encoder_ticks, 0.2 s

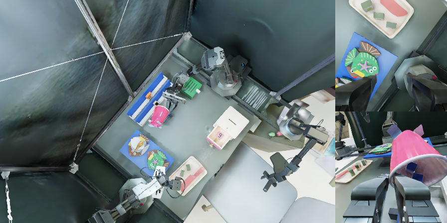R joints -47 21 40 112 73 -141, 156 -47 125, -29 95 -9, 94 26 -23, 3. L joints -17 -34 31 0 92 42, -44 296 232, -1 0 -100, -51 86 0, 52. Camera -40 195 1511, 14 -17 -97, -78 -62 -1
1512,2284,2507,3323,2875,445,3,1859,1665,2399,2045,3098,2527,52

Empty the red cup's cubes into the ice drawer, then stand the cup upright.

1517,2297,2533,3372,2916,459,0,1859,1665,2399,2045,3098,2527,52
